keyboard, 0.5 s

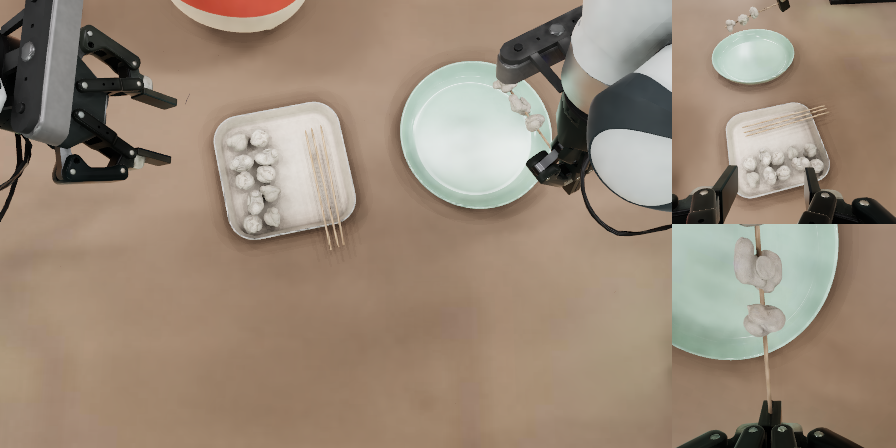R 297 772 197, 12 96 -25, 87 1 49, 2. L -133 683 218, 71 70 -3, -5 1 -100, 53. Camera 858, 5 98 19, 100 -5 0

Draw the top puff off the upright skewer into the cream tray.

R> a81 r18 w37 i7 q27 j10 x2 L> x1
